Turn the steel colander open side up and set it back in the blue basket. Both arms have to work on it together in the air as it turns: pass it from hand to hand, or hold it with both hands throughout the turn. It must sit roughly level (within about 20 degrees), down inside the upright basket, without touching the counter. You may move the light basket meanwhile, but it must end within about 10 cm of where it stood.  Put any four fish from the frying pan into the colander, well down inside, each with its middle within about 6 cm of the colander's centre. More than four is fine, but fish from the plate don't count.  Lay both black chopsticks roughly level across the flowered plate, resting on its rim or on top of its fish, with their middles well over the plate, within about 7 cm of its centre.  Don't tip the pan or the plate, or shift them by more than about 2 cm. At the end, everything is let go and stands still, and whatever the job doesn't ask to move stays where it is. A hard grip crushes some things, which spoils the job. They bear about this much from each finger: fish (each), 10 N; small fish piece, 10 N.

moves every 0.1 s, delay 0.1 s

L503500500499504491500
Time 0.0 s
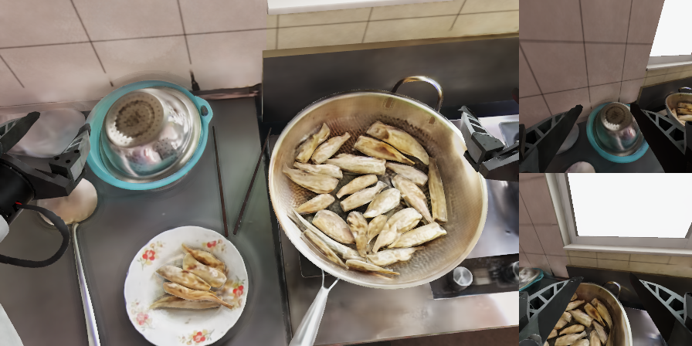C563 R579630345471524593595502530082e569661227 L434636340526529592596497474083e448660221

L506501499498507482500
L505501500497510474500
L507500499496513468500
L510503499492513469500
L515506499488514472500
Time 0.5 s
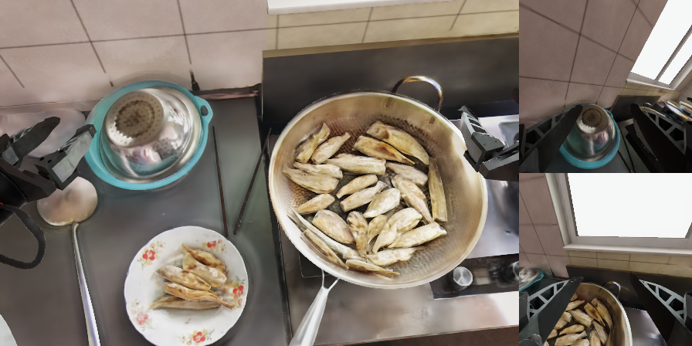C563 R579630345471524593595502530082e569661227 L439636339552516584580456459083e444659225

L522516497481511496500
L529530493472510516500e381437471
L536538489467510530500e376411490
L539542485465510538500e385392517
L539546482463510544500e407384546
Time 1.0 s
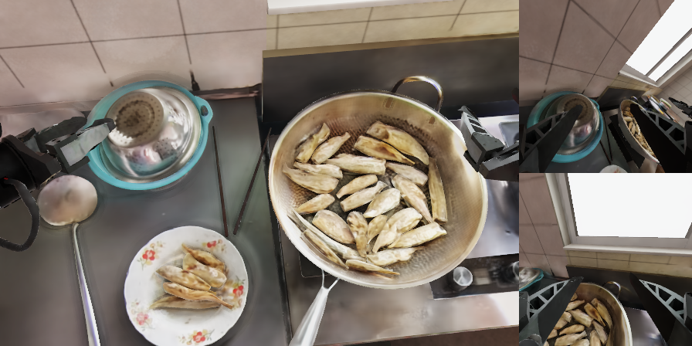C563 R579630345471524593595502530082e569661227 L448638340561534571575446462083e416645221

L533547480464509548500e437389572
L528547479467506551500e470411588
L522545479471504553500e502437598
L529546480482501546500e518465584
L541547480493499539500e528485572
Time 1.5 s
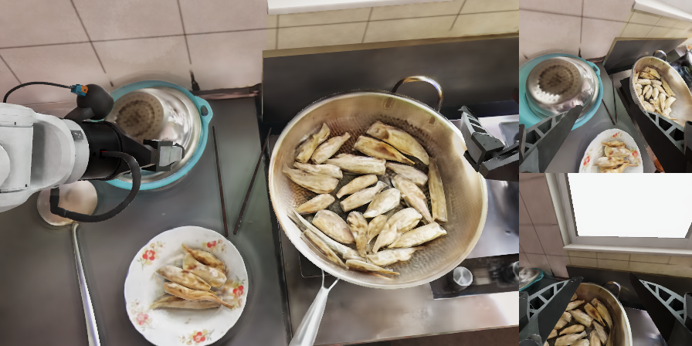C563 R579630345471524593595502530082e569661227 L466654337540581543591470471083e398620243

L553546480505499527500e530505550
L561539482514500512500e529524525
L547528485512501502500
L531522487507500499500
L516512493503500499500
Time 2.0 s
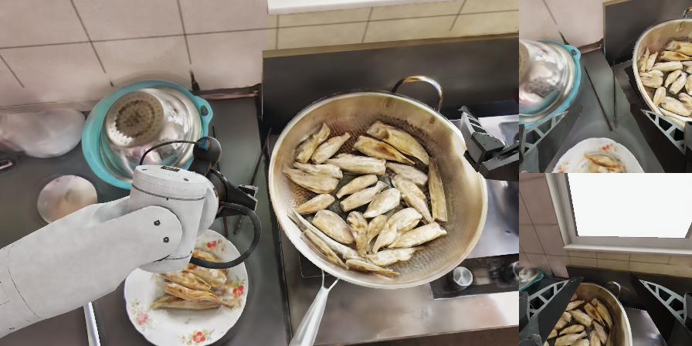C563 R579630345471524593595502530082e569661227 L488672332514583555597500476083e408624260

L507506495
hold
hold
L499513501500499500486
L498526502500499500486
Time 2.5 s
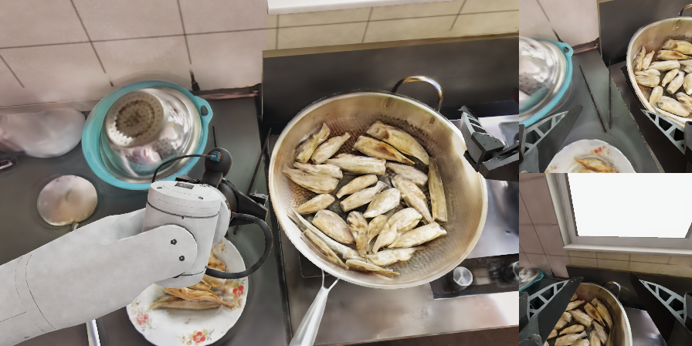C563 R579630345471524593595502530082e569661227 L490675331514582556597500476079e410627259

L497542501499499501492
L497549502
L497544500
L497534500
L499521502
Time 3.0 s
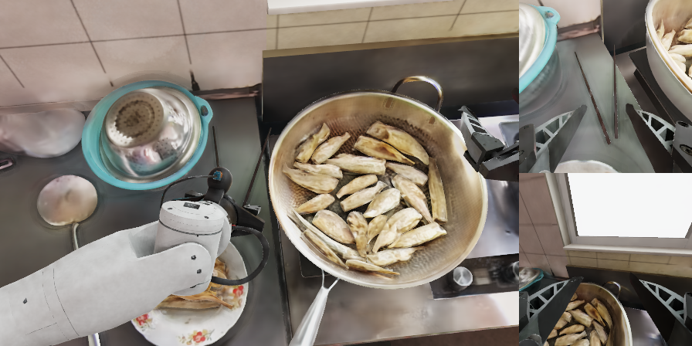C563 R579630345471524593595502530082e569661227 L489693333513581556597501477068e412631257

L501513503e506508497
L502507502e504507497
L501507499
L500506499
L500506499
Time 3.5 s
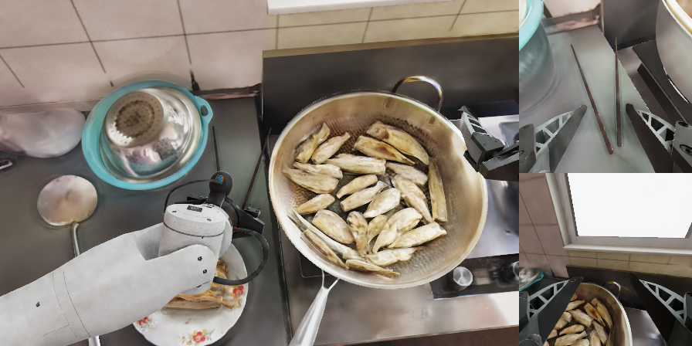C563 R579630345471524593595502530082e569661227 L489699335513582556597501477068e414634256

L501506499
L501506499
L500504499
L500502499
L500502499
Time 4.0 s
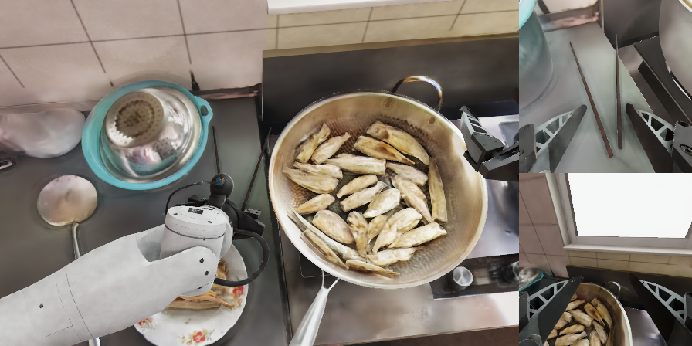C563 R579630345471524593595502530082e569661227 L489700335513582556597501477068e414634256

L500502499
L500502499
L500502499
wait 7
L499503499
L499505499
L499505498
L499505498
L499505497
L498505497
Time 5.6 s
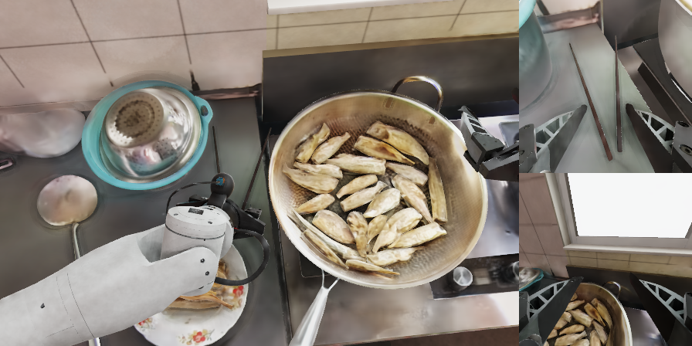C563 R579630345471524593595502530082e569661227 L489701335513581557597500477068e414634256

L498505497
L498505497
L498505497
L498505497
L498505497
L498505497
L498505497
L498505497
L498505497
L498503497499500500460
L498501497499500500460
L498502497499500501460
L499502498499500501466
L498501499499499501478
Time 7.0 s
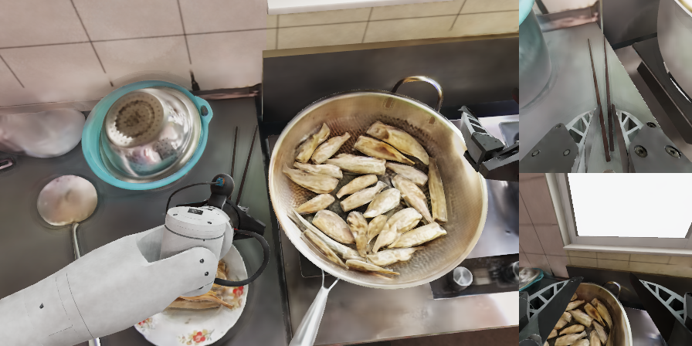C563 R579630345471524593595502530082e569661227 L490701335514581556597500476017e414634256

L497501499499499501489
L498501500500500500489
L498501500500500500489
L498501499
L498501499
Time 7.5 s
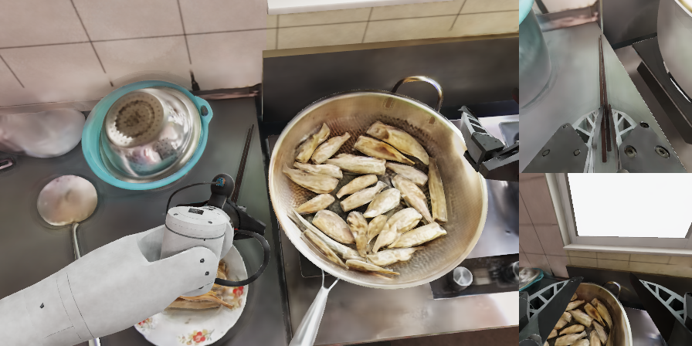C563 R579630345471524593595502530082e569661227 L490701335514582556597500477012e414634256

L498501499
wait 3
L499486502
L499471504
L502455510
L504449513
L502448511502502499490
L500449507502503499490e495490505
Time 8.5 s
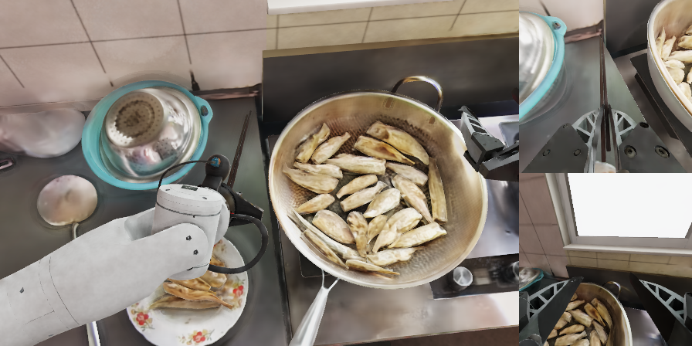C563 R579630345471524593595502530082e569661227 L488686335513583554597500477012e411630257

L487468486503510499490e474483482
L477488464502517498490
L465505450500519501490
L463507449501520501490
L463509447500524501490
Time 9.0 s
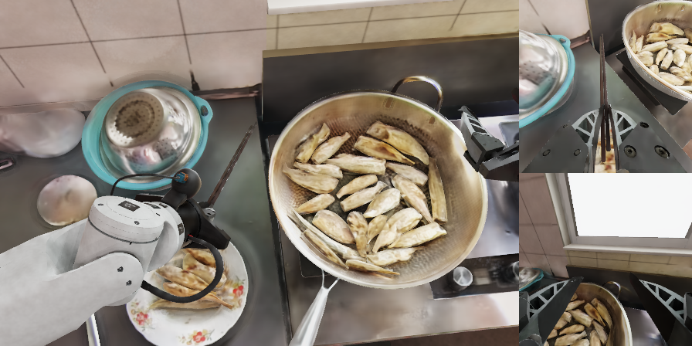C563 R579630345471524593595502530082e569661227 L480677321529581551588499452012e397616244

L462510446500527502490
L462510447500529502490
L463511447499529502490
L470512461500521502490
L478515474500514502490
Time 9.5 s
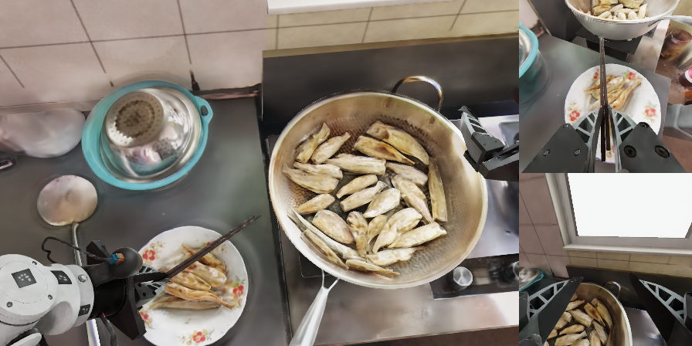C563 R579630345471524593595502530082e569661227 L465682294549581531554500416012e388588223

L492516486500508501490
L498517495
L504509499
L504502500
L503498502
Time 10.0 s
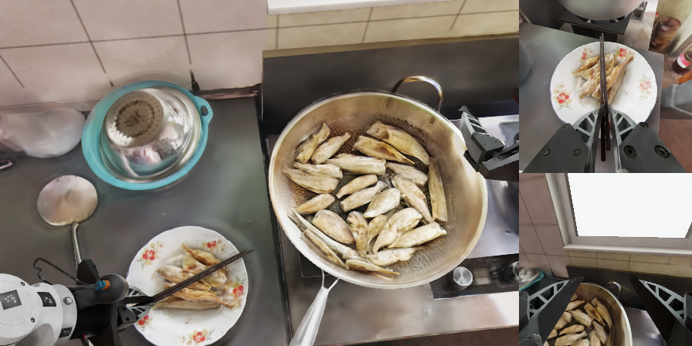C563 R579630345471524593595502530082e569661227 L460689289550583526546500411012e388587222

L503497502
L504497501
L503498501
L502498501
L501499501
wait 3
R498499500498491495500 L495485498500500500519
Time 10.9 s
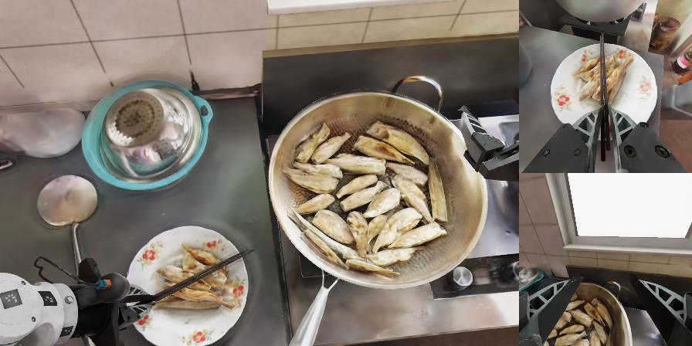C563 R579630345471524593595502530082e571660227 L461689289551582526545501411012e388586222

R496498499497482490500 L490470497500501500519
R497495500495475484500 L479463514502504503514
R496496500494470482500 L473463531503506505500
R496495500494468481500 L472474549506508506500
R497496500493469481500 L474484558507510507500
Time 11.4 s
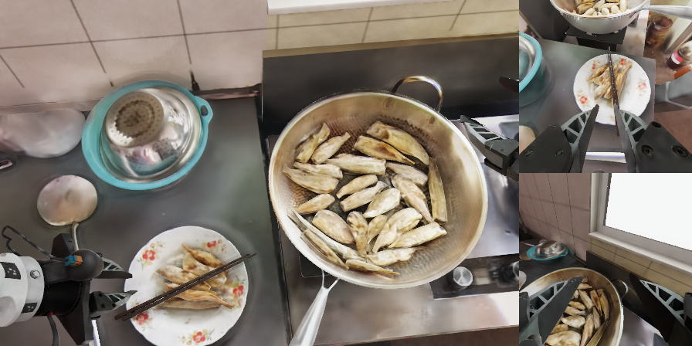C563 R575628343443540571572484567082e597648235 L453675295550584523537503407029e389581220

R497495500493469481500e558431530 L478488561506511507500
R497495500494468481500e546426534 L480488562506511506500
R500498500493469480500 L481488561506510505500
R497495501493469481500 L482487561506511505500
R490498499497467479500e510405536 L482486561506511505500
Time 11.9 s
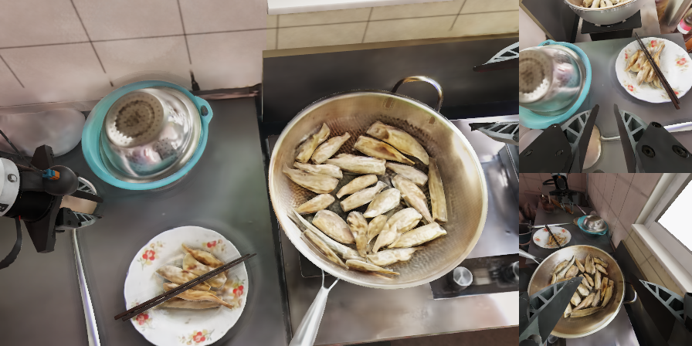C563 R571626342431566529518477596082e619616251 L439670323542588520515515402029e390599235

R485501497500462476500e497402539 L482486562506510505500e523527550
R469509496510467480500e500426520 L482487560506510506500e527517552
R454515497520473484500e504449503 L484487558505510505500
R440522495527481492500e508474487 L488488545504508504500
R431526491527488501500e509497481 L493490534503505502500
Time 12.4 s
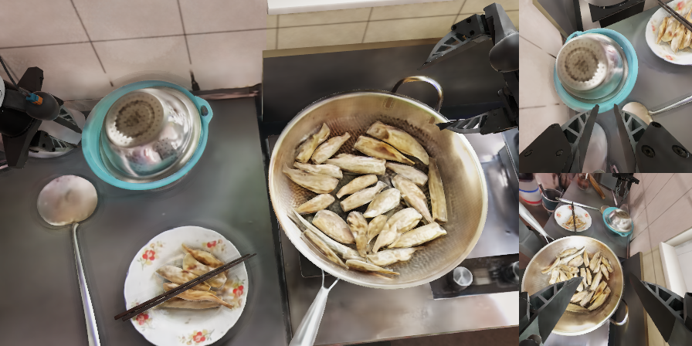C563 R554629343438577516475461589082e621594260 L428665351536591520492524403029e400609258

R435526488523493505500 L496495517
R438524491522495506500 L500498506e500490504
R438524490521494506500 Le496490499
R437525490521494506500 L495500500
R436525490522494506500 L497499500
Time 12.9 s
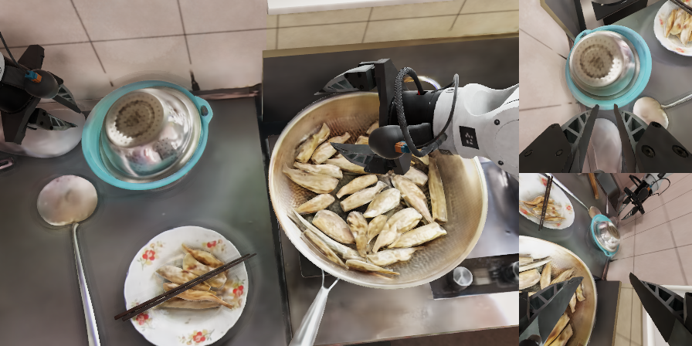C563 R521639341428557541472423558082e622598257 L427663357536591520488525404029e404606266

R436525490521494506500e483536519
R438525491520495506500e478542521 L499502499
R439523492520495508500 Le497491499
R454520493515496505500 Le496490499
R468517495510498503500 L497498501
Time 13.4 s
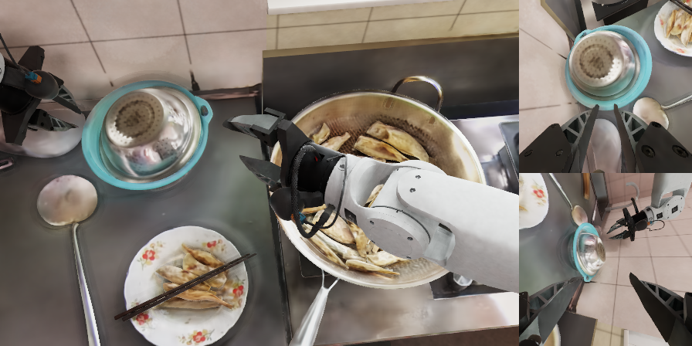C563 R490649338419528552480404519082e613613266 L427663357536591520489525404029e403604265

R484508499505499502500
R495506498
hold
hold
hold
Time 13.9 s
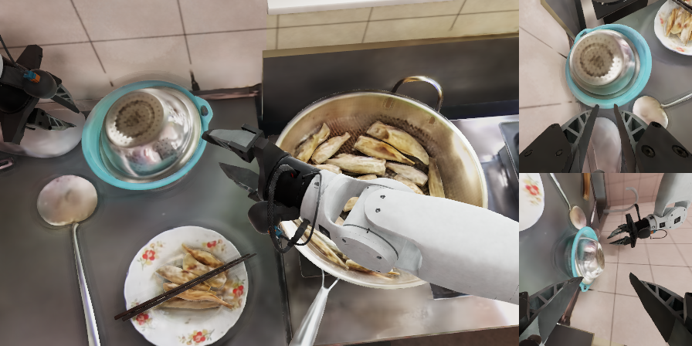C563 R484653337418522552482403513082e608618269 L426663357535591520489525404029e403603265

hold
hold
L502510504500500500471
L504521509501499500471
L508528509500500500485
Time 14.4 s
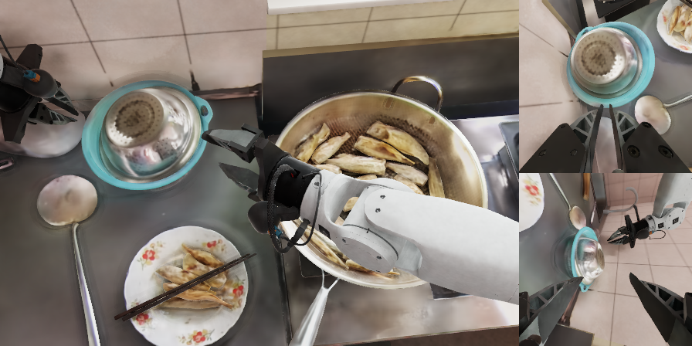C563 R484652337418522552482403513082e608618269 L426665359535591522490527404008e404604266

L509529507
L511527506
L512526504
L510523502
L508520501
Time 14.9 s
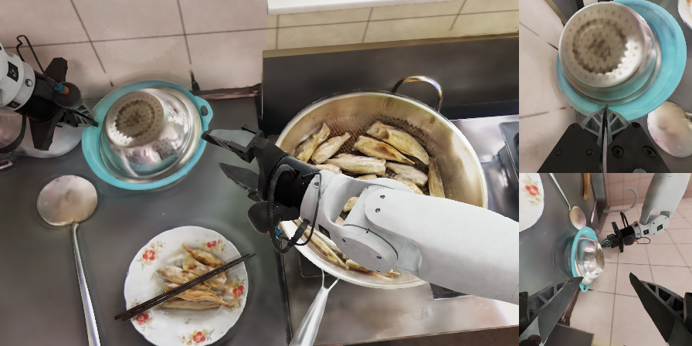C563 R484652337418522552482403513082e608618269 L430677363535591522490527404000e409608271

L507516501
L506513501
L505512501
L505513500
L505515499
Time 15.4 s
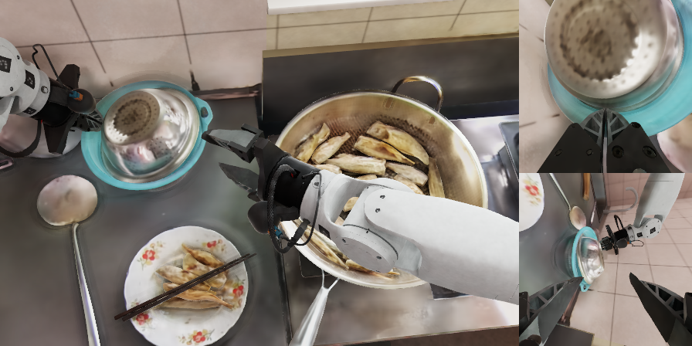C563 R484652337418522552482403513082e608618269 L433683365536591522490527404000e412610273

L505515499
L505513500
L505512500
L504509499
L502505498
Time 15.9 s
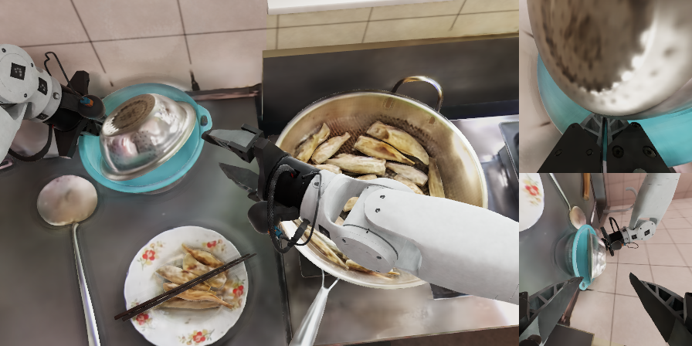C563 R484652337418522552482403513082e608618269 L434688366536591522490527404000e414612274

L496491495
L491477493
L486466493
L485461493
L484460493
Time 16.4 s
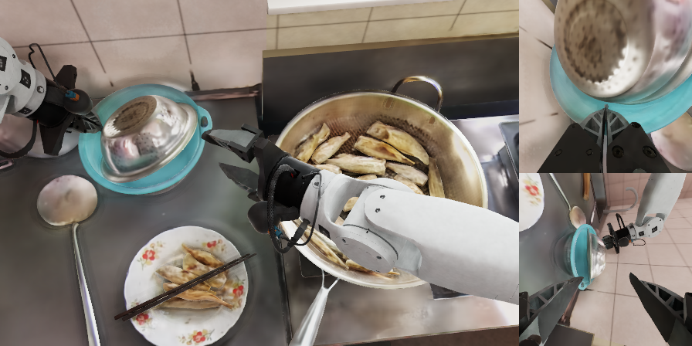C563 R484652337418522552482403513082e608618269 L431679362536591520489526404000e410609271

L484460493
L488466494
L490473496
L496486498
L499495500e497493499
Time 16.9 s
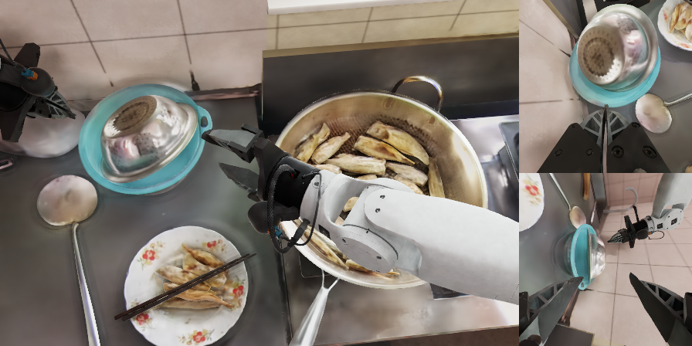C563 R484652337418522552482403513082e608618269 L424663359535591521490526404000e404603267

Le498494500
hold
hold
hold
hold
